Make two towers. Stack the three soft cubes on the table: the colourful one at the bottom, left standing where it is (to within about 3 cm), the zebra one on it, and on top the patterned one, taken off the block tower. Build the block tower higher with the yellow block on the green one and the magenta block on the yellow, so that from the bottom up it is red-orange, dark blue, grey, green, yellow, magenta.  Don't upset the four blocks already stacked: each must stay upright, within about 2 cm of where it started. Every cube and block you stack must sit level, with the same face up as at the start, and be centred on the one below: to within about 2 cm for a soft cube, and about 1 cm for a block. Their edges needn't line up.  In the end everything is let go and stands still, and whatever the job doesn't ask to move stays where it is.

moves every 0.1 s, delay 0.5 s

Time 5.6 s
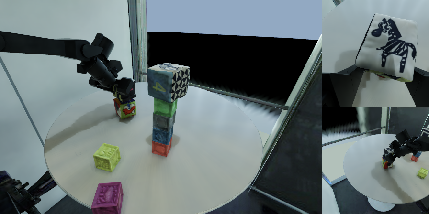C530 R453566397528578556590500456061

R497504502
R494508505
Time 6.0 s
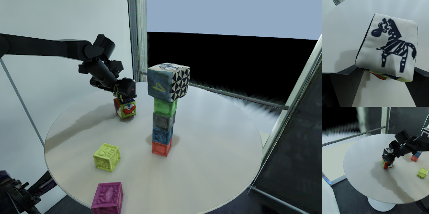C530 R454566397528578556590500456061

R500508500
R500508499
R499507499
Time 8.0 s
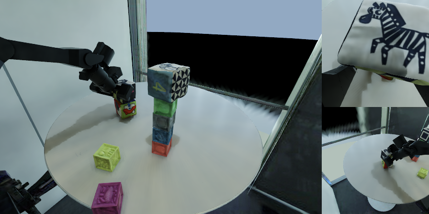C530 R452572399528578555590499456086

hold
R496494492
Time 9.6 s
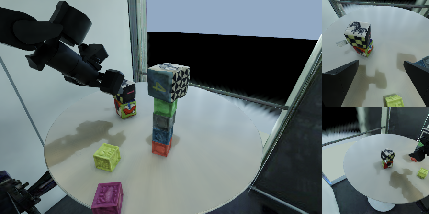C530 R458544359536567565588500452086

R539478469504507497500
R529485480503505498500
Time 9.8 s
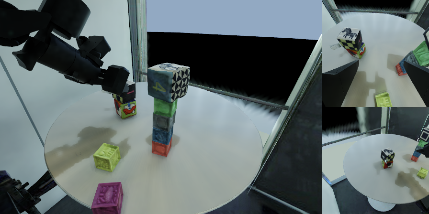C530 R467537347542560568585500447086

R521491488502504499500
R510497496
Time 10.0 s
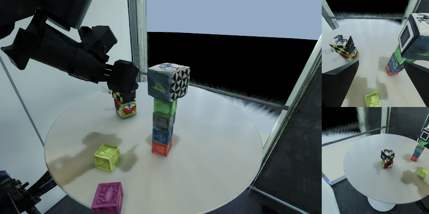C530 R476531339547556568582500443086

R503499499
hold
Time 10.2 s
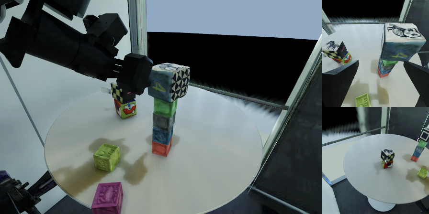C530 R482527333551553568580500440086

hold
R507505509500499500500
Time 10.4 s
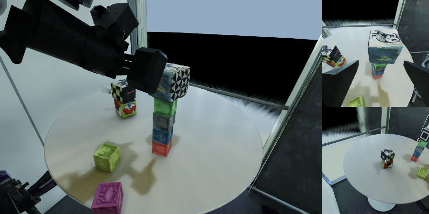C530 R489524329555551567577500437086

R514509519500498500500
R520513527
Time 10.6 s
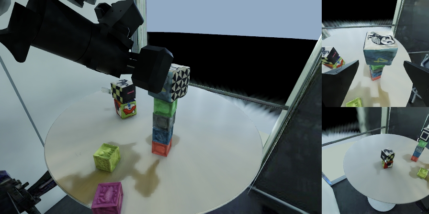C530 R490524329555550566577500436086

R523515529
R520512524
R515509518
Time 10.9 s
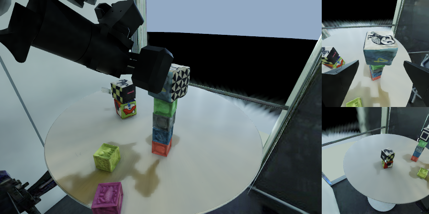C530 R490524329555550567577500436086

R507504510
R503501503
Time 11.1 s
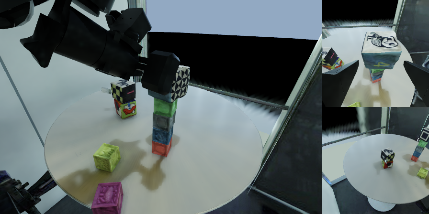C530 R494527335554551567578500438086

hold
hold
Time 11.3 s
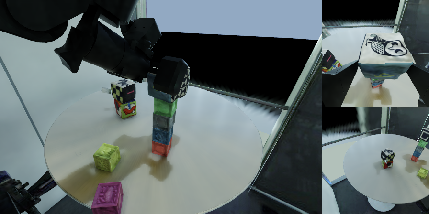C530 R498531341553551567578500438086

hold
hold
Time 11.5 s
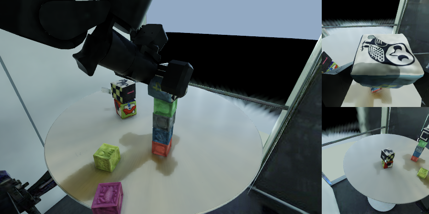C530 R500532343554551567578500438086

hold
R500500500500500500473
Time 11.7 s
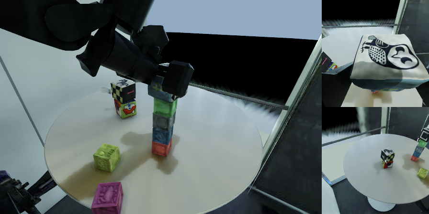C530 R501532343554551567578500438086

R499500500500500500473
R500500500500500500486
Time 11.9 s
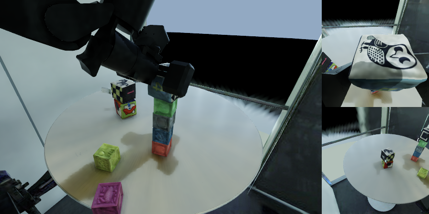C530 R501532343554551567578500437086

R500501500500500500505
R499490500500500500495
R498482501
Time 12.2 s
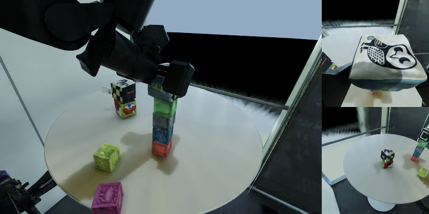C530 R501532343554551567578500438080

R489475514
R480475525500498500500
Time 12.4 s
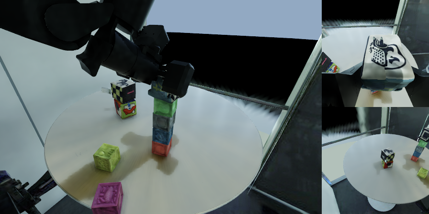C530 R500532343554551567578500438059

R469486540500497500500
R463496549500497500500
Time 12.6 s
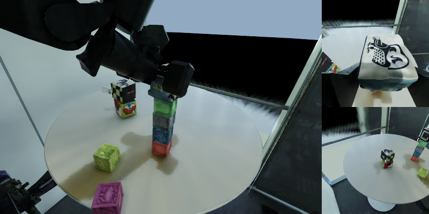C530 R500531343554551567578500438061

R460508554500498500500
R460511554
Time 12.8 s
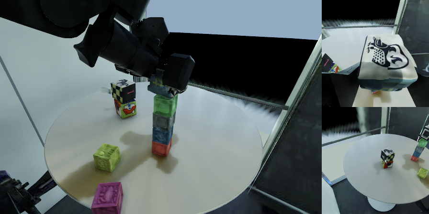C530 R499526344553551568578500438060

R462516552501500500500
R461518553
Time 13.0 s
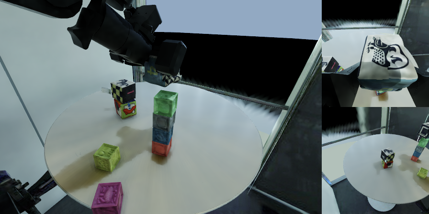C530 R493522352552551569580500440060

R462520552
R462522552500500501500
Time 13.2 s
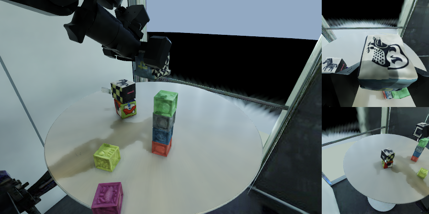C530 R487523360551551569581500441060

R466521546
R470520542500499500500
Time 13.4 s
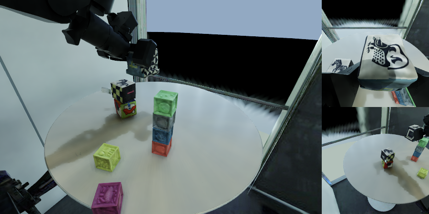C530 R477527374551551569581499441060

R479516530
R486512520500499500500
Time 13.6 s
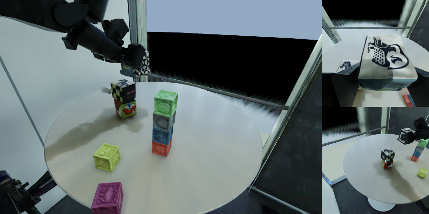C530 R469531384550551570581499442060

R494506509
R498501503
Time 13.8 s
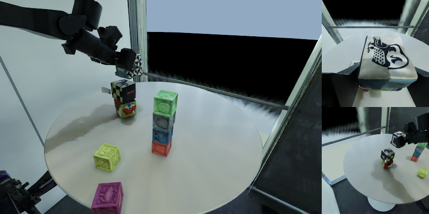C530 R462536394550552570581500442060

hold
hold
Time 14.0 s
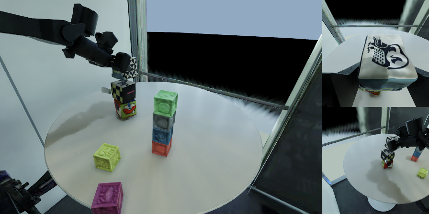C530 R457540401549552570582499443060

hold
hold
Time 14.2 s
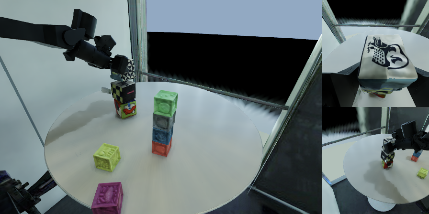C530 R455542403549552570582499443060

R499505501
R499509501
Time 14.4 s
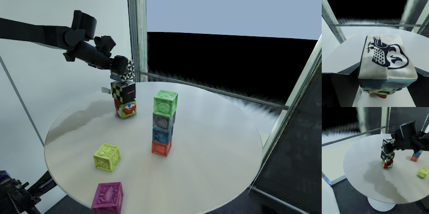C530 R455542403549552570582499443060

R499509501
R500507500
R500506500
R500505500
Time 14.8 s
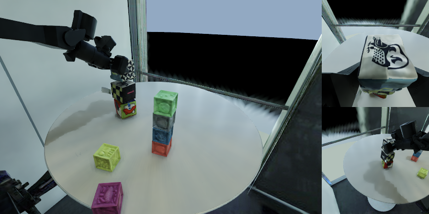C530 R455542403549552570582499443060

R500503500
hold
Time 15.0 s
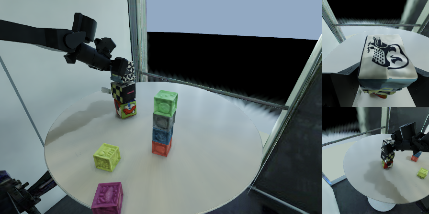C530 R455544403549552570582499443060

hold
hold
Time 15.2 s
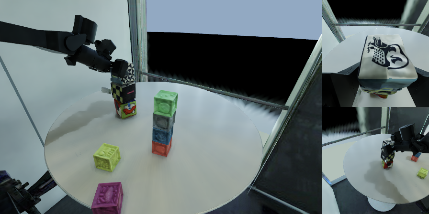C530 R455546403549552570582499443060

R500500500500500500526
R500500500500500500525
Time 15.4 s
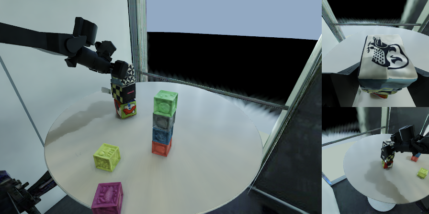C530 R455546403549552570582499443060

R500500500500500500512
hold
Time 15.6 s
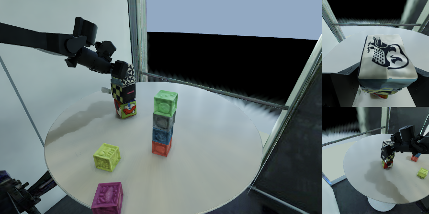C530 R455546403549551570582499443060

hold
hold
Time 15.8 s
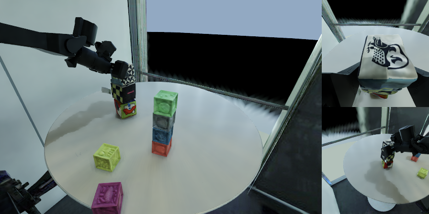C530 R455546403549551570582499443073

hold
R493500491
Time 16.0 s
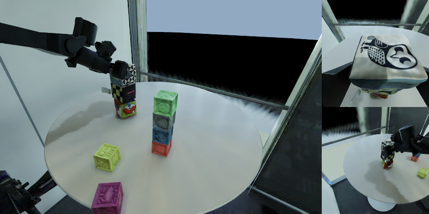C530 R455546403549551570582499443088

R486500481
R477501467500498500500
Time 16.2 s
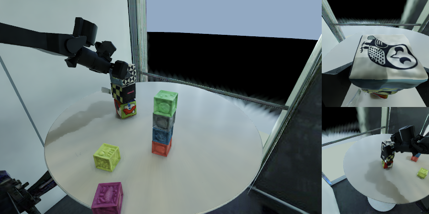C530 R455546403549552570582499443086

R473500458500497500500
R479506445498494501500
R486513436497491502500
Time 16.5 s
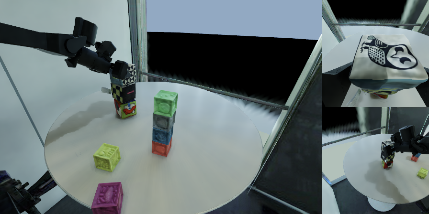C530 R454546402549552570582499443086

R497520432495489502500
R503525433494489502500
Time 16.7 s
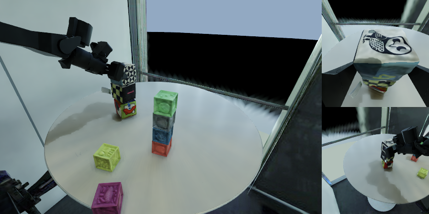C530 R450546396549552570582499443086

R509527435494489502500
R512530436494490501500
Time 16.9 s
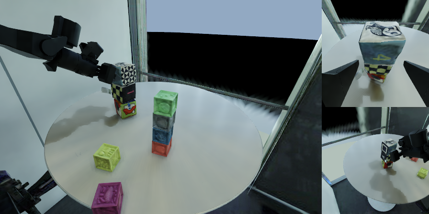C530 R445546386546552572584500446086

R515532438494491501500
R516534440494493501500
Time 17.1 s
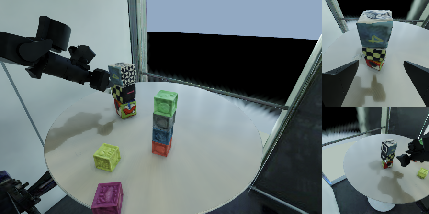C530 R444549371540555573588500452086

R516535447495496501500
R515535453496499501500
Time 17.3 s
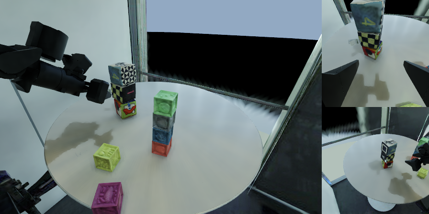C530 R446554358533559574591500459086

R510526468
R506520479498500500500
